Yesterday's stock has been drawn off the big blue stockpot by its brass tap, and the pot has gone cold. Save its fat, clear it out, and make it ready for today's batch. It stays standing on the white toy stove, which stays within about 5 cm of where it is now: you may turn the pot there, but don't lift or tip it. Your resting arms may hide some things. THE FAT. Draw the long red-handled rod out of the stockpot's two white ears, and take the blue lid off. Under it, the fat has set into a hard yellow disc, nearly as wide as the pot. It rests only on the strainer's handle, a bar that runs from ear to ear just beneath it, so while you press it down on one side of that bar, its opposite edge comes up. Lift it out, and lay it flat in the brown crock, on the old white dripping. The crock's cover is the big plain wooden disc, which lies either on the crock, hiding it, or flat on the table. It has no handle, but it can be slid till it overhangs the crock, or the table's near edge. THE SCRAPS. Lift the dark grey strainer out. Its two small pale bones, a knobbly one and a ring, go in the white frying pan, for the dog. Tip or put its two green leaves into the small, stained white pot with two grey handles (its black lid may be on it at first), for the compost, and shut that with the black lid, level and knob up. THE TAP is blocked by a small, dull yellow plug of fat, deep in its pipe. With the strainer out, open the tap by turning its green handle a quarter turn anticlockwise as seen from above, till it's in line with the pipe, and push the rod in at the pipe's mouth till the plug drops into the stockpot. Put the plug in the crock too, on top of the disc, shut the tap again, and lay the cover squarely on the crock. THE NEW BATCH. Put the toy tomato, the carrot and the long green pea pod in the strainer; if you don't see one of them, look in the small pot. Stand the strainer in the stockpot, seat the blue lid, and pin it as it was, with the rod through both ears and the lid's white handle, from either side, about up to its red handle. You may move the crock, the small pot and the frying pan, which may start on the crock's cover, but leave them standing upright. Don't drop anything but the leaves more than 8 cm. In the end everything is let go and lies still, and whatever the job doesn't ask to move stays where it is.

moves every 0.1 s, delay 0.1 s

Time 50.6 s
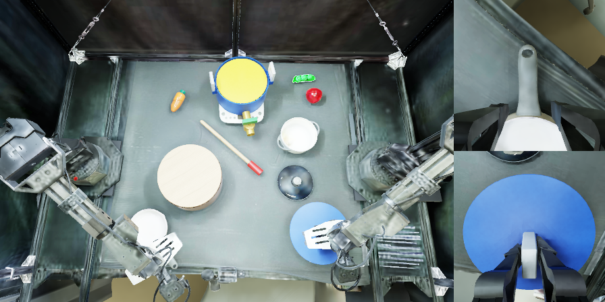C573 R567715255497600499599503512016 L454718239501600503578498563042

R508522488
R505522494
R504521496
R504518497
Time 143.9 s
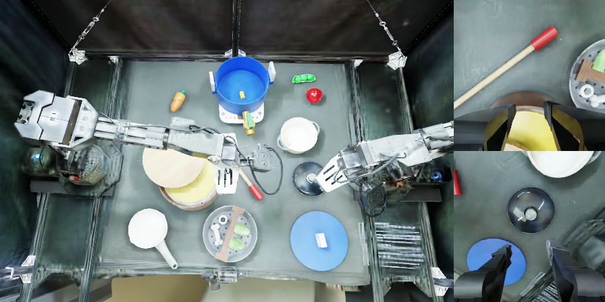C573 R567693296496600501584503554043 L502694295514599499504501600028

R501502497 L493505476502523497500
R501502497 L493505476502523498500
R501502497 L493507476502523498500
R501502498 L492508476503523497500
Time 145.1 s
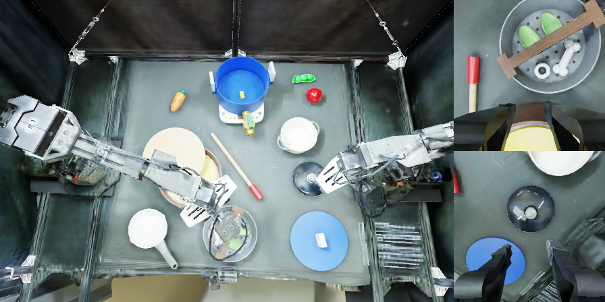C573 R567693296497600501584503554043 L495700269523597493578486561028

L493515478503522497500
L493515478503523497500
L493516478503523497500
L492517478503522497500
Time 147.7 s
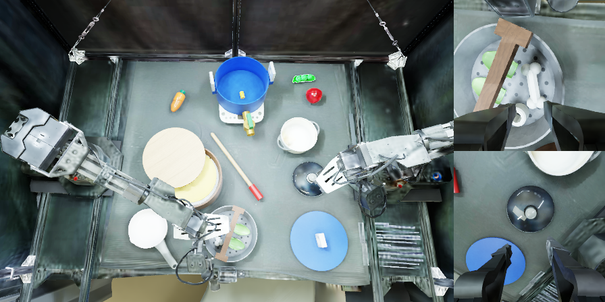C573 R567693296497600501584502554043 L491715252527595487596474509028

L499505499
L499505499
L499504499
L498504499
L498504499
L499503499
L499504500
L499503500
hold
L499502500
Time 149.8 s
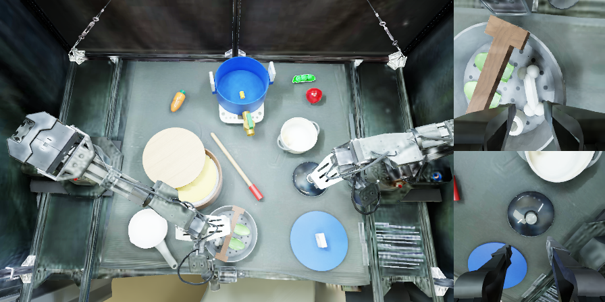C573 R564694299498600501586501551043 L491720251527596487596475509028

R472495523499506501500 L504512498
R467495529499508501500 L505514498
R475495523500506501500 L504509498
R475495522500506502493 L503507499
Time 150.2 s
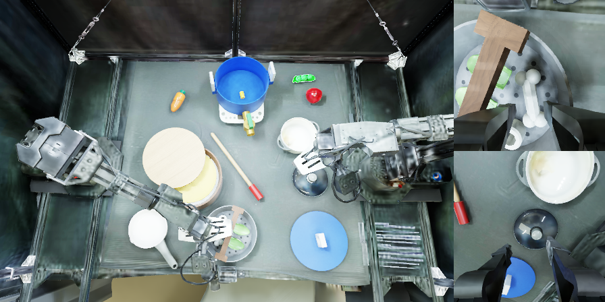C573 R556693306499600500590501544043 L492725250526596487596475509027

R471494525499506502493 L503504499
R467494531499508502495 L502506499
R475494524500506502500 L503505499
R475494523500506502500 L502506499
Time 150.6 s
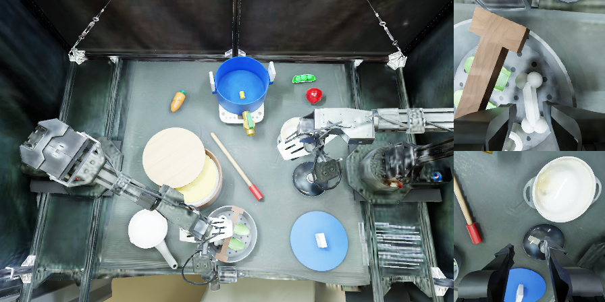C573 R547693314499600500593501537036 L493727250527595487596474509026

R471494526500506501500 L502507499
R468493531500508501500 L501508499
R476493525500506502500 L501508500
R476493525500505502500 L500507500
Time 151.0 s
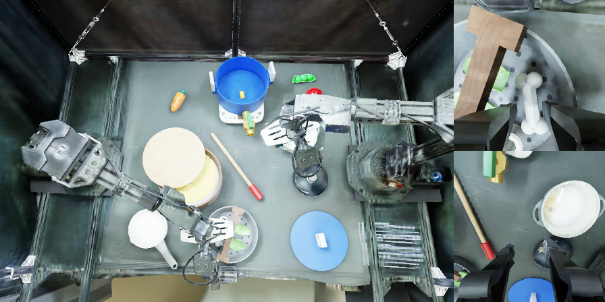C573 R538693322500600499595501530036 L494727249528595486596473509025

R472492527500506502500 L499507501
R468492531500508501500 L498508501
R477492525500506502500 L498508501
R477493525500506502500 L497508502501499505500
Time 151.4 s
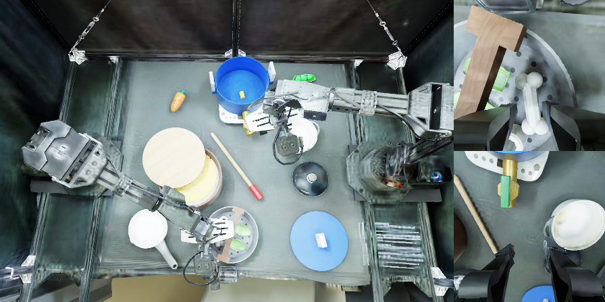C573 R529693330500600499597500523036 L494727249528595486596473509025

R473493528500508502500 L494509501500500508500
R470494531500508502500 L493509501500500510500
R479503524500506502500 L492510502500499511500
R489511515500504502500 L491511503500498512500
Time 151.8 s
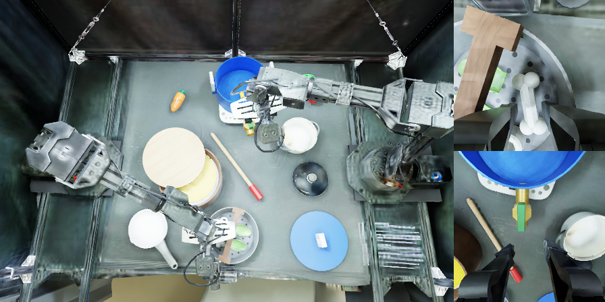C573 R521694337500600498599500516036 L493728248523596485597479508023

R495507508501502502500 L492511504500498510476
R498499506501502503500 L494509504501499507477
R501495505 L497508504501499503486
R501494504 L498508504501499502487
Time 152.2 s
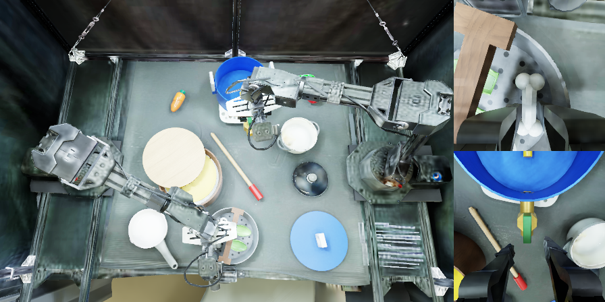C573 R518698339500600498599500515036 L492728248515598485599486509014

R501493504 L497508505501499502487
R501493504 L498508505
R502494504 L497508505
R501493504 L497508505
R501493504 L498508504
R502493504 L498508504
R501493504 L498508504
R501493504 L498508505
R501493504 L497508505
R501493504 L496502506
R501493504 L496495507
R501493504 L495485508
R501493504 L495475510
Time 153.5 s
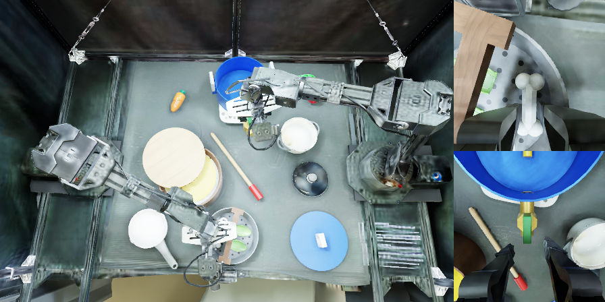C573 R518698339500600498599501514036 L491728248514598485599487509014

R501493504 L499466509
R501493504 L502463507
R501493504 L504465505
R501493504 L506468504499498498490
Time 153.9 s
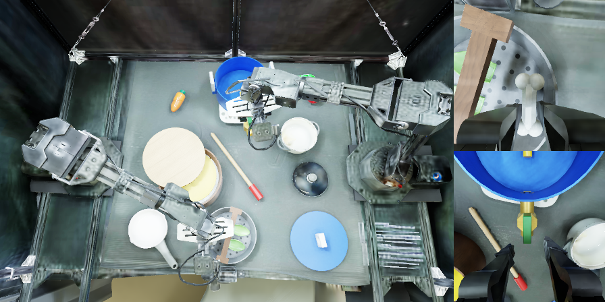C573 R518698339500600498599501514036 L488722250510599487599490507014

R501493504 L507474503499498497490
R501493504 L507477502499498497490
R501493504 L508477502499498497490
R501493504 L507477502498498497490
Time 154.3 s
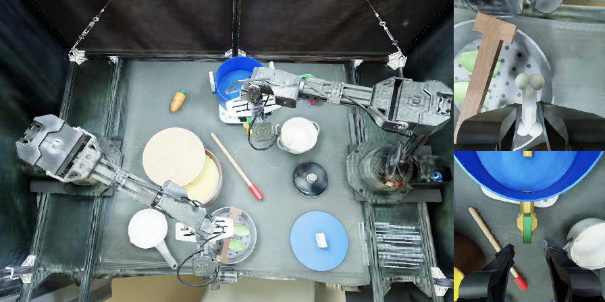C573 R518698339500600498599501514036 L488717251510599487599491507014

R501493504 L507478502498498497490
R501494503 L507478502498498497490
R501494502 L507478502499498497490
R500495500 L507480502499498497490
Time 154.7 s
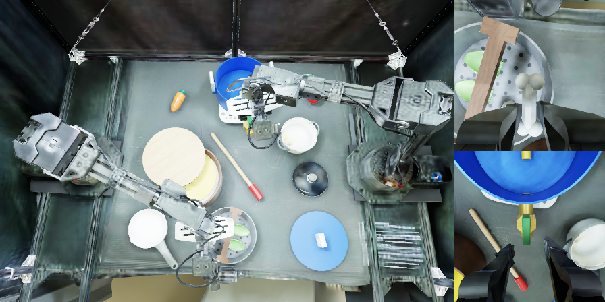C573 R518697340499600498599501513036 L488714251510599487599491507014

R501496500 L507482502499498497490
R501496500 L506485501498498497490
R500495501 L506486501498498497490
R500496501 L506487502498498497490
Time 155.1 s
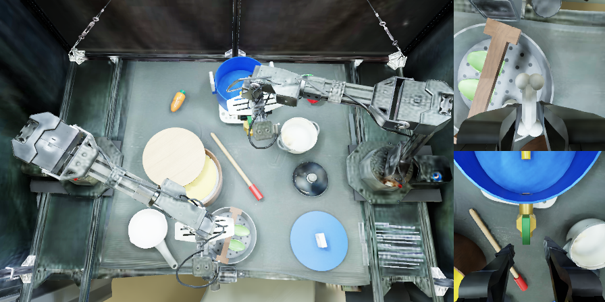C573 R519697340499600498599501513036 L488713251510599487599491507014

R500496501 L507487502498498497490
R500496501 L507487502498498497490
R500496501 L506488502499498497490
R500496501 L506488502499498497490
R500496501 L506488502499498497490
R500496501 L506487501499498497490
R500496501 L506487502499498497490
R500496501 L506487501498499497490
R500496501 L506487501498499497490
R500496501 L506487501498499497490
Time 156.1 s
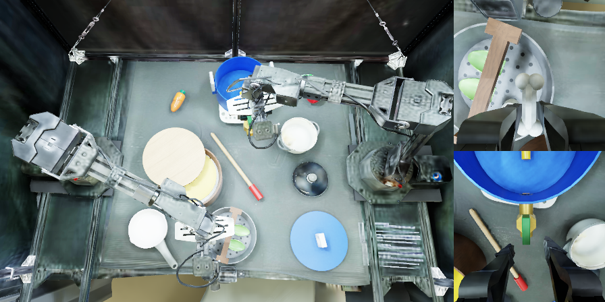C573 R519697340499600498599501513036 L488713251510599487599491508014

R500496500 L506488502499499497490
R500497500 L506488502499499497490
L506488502499499497490
L506487501499498497490
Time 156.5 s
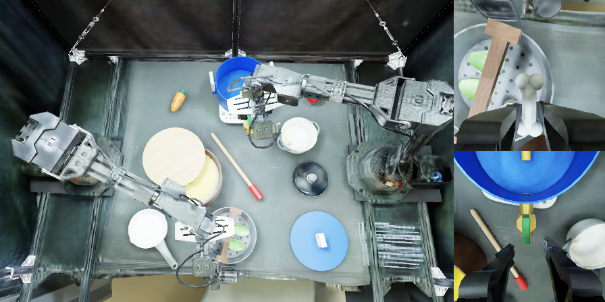C573 R519697340498600499599502513036 L488713251510599487599491508014

L506487501499498497490
L506489501499499497490
L504492501
L504492501
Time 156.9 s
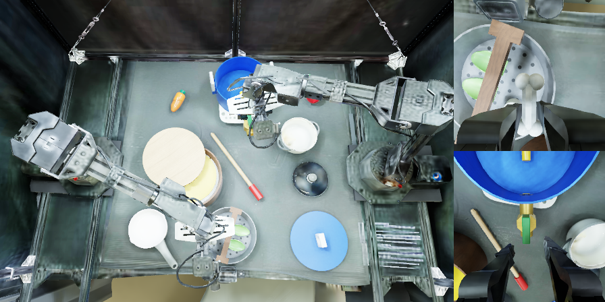C573 R519696340498600499599502513036 L488711251511599487599490508014

L504492501
L504492501
L504492501
R499510501 L489492502499499497490
R498522502 L475492502500498496490
R500525502 L462496502501498497490
R500525501 L457498500501500497490
R501523500 L455500501501500497490
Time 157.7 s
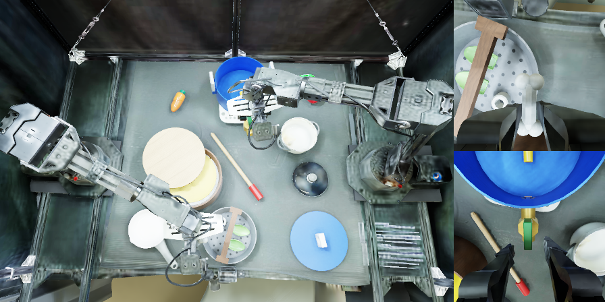C573 R518700341496600499599504513036 L481709252516598487598486510014

R501518500 L469501502
R502515500 L470502501501500498490
R502514500 L465503502502500498490
R501515499 L458503501502500498490
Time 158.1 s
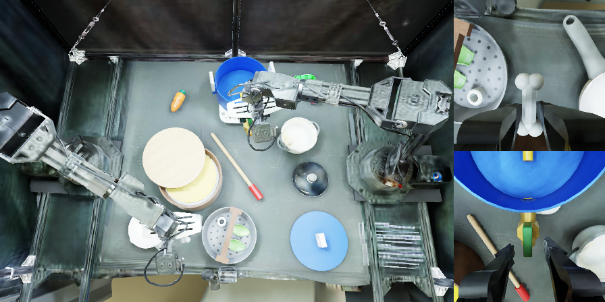C573 R518704341496600499599504513036 L469708252519597488598482510014

R502513499 L469504500
R502510500 L469507502501500499490
R502509499 L465510503501500498490
R501508499 L458511502501500497490
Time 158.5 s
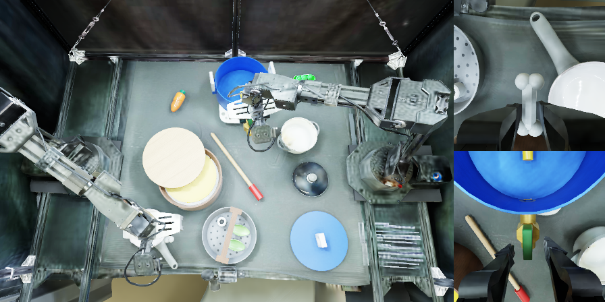C573 R518705341496600499599504513036 L457709253522597488597479511014

R502508499 L469509501
R502508499499500498464 L471514502501502499490
R502508499499500498464 L469520504500501499490
R501507499499500498478 L463524503500501498490
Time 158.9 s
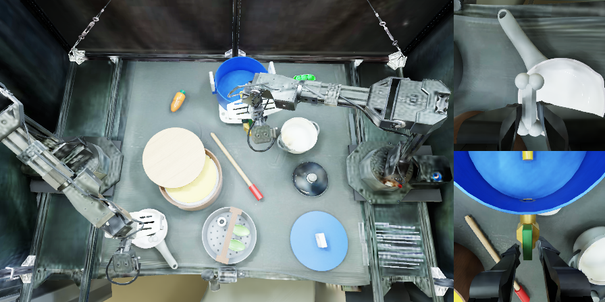C573 R518706341496600499599504513017 L446711253525596487597476510014

R502507501500500497488 L474518502
R503508500500499497488 L483524502
R502507500500499497488 L488531504
R502507500 L490528504
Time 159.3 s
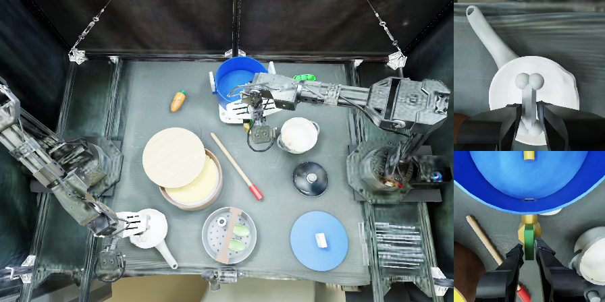C573 R517706341496600499599504513013 L438717253528595485596474510014

R502508500 L493527503502501501490
R503508500 L496528503
R502507500 L496523504502501502490
R502507500 L496516504503501502490
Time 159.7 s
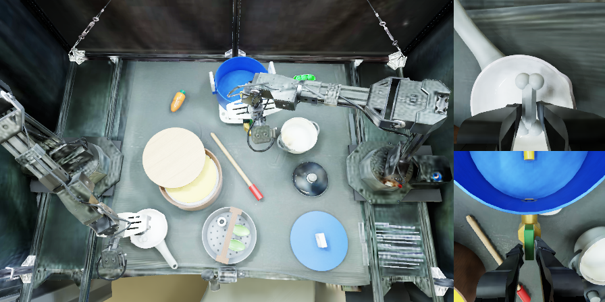C573 R517706341496600499599504513013 L437723252528595484596473510014

R502507500 L496511505503500502490
R503508500 L497509505503500502490
R502507500 L496508505503500502490
R502507500500507498490 L496508505503500502490
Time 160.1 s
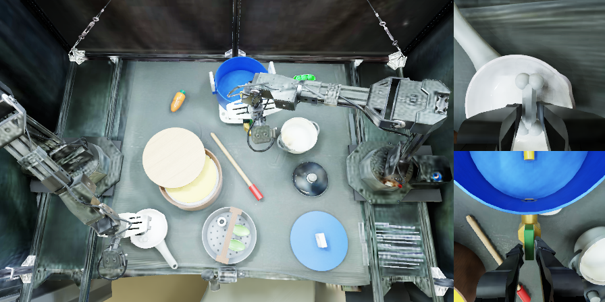C573 R517706341496600499599504513013 L437725252528595484596473509014

R502507500500515498490 L497508505503500502490
R502507500499528497490 L497508504
R502507500499536497490 L497508504
R502507500499540497490 L497507504
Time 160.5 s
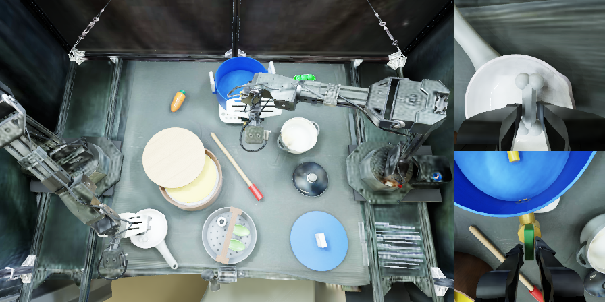C573 R518706340496600500599504488013 L437725252528595485596473509014

R502507500500541498490 L497507504
R501508500499541498490 L497507504
R501507500499541498490 L497507504
R501507500499541498490 L497507504
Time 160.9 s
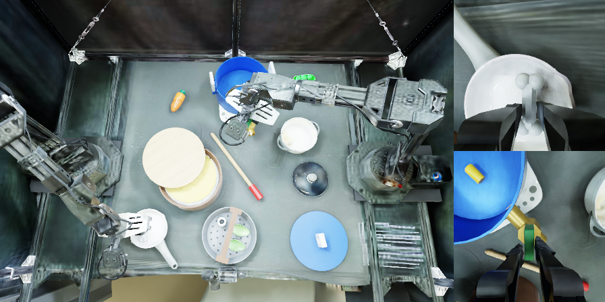C573 R518706339497600501579503439013 L436725252528595485596473509014

R501508501499541498490 L497507504
R500507501499541498490 L497507504
R501507501499542498490 L497507504
R501508501499534498490 L497507504
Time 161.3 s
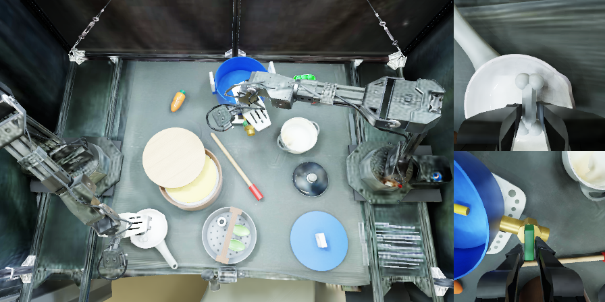C573 R518706337498600502537503407013 L436725252528595485596473509014

R500507502499526498490 L497507504
R500507502499514498490 L497507504
R500508502500506498490 L497507504
R501507502500504498520 L497507504
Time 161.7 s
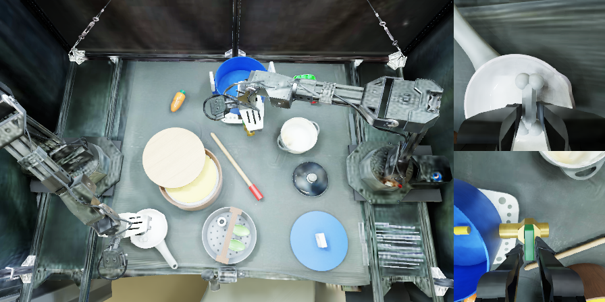C573 R517706337499600502511502401013 L436725252528595485596473509014

R501507501500503498520 L497507504
R501507501500502498515 L497507504
R500505501 L497507504
R500505501 L497507504
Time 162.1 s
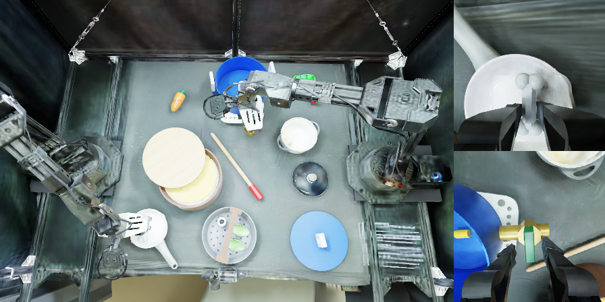C573 R518706337500600502508502400031 L436725252528595485596473509014

R500505501 L497507504
R499505501 L497507504
R499505500 L497506504
R499505500 L497506503
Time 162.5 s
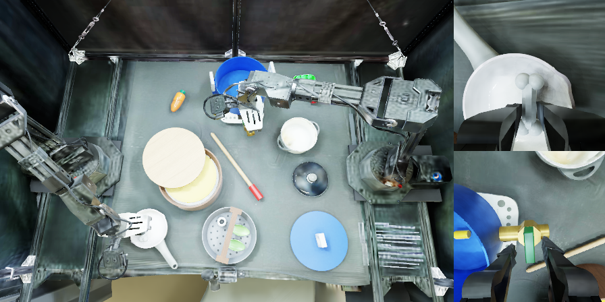C573 R518706337500600502508502400031 L436726253527595485596474509014

R499499501 L497506504
R499494501 L497505503
R499491501 L497505503
R497489501 L497505503
R497491501 L497505503
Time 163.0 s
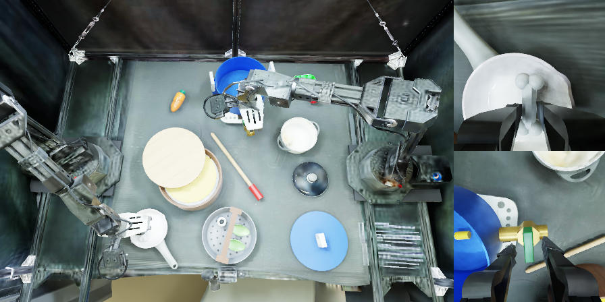C573 R518705336502600501508501400031 L436726253527595485596474509014

R497491502 L497505503
R497490502 L497505503
R497488502 L497505503
R497487502 L497505503
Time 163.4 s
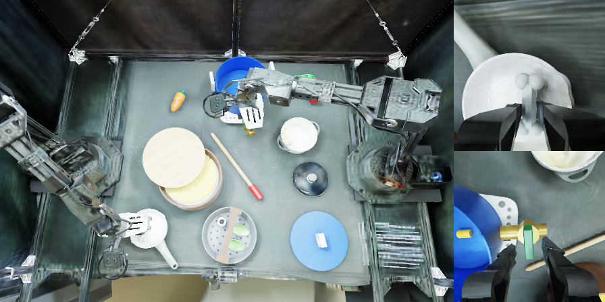C573 R518703336502600501508501400031 L436726253527595485596474509014

R497490502 L498504503
R497493502 L499503502
R497495502 L499502501
R497495502
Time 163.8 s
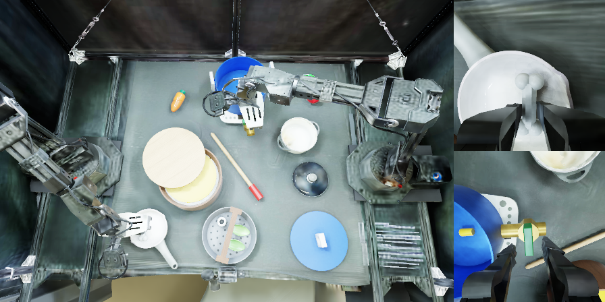C573 R518701336503600501508501400031 L436727253526596487596475509014

R497496502
R497496501
R497496501
R497496501
R497496501
R497496502
R498497501
R498497501
R499498500
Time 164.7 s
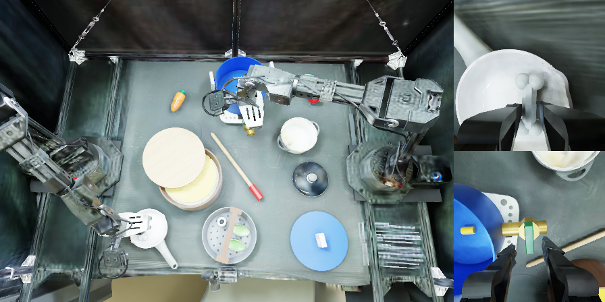C573 R518700337502600502508501400031 L436727253526596487596475509014

R499498501
R499498501
hold
hold
R499498500
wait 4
R500486501 L500499500500500500514
R500473502 L500499500500500500513
R501467513 L501500500500500500510
R503469524
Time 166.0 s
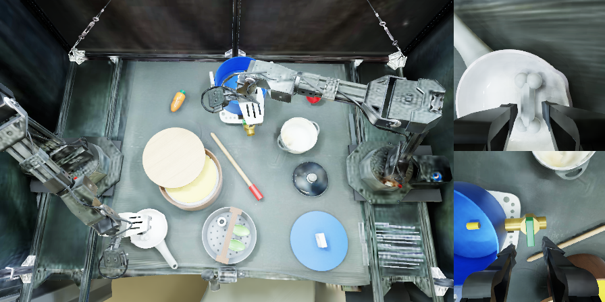C573 R517695337501600502508502400031 L436727253526596487596475509025

R504474528
R505486532 L501490500
R505497536 L501481500
R505504538 L502474499
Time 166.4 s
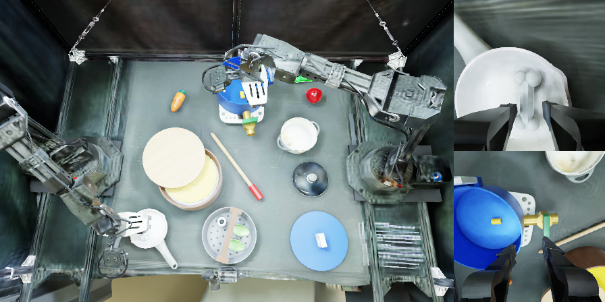C573 R518685347500600503507503400031 L435726254526596488596475509025

R506507540 L506470498499498499517
R505510541 L509468498499497499517
R505511539 L511469497499496499510
R505514539 L522473499498490499500
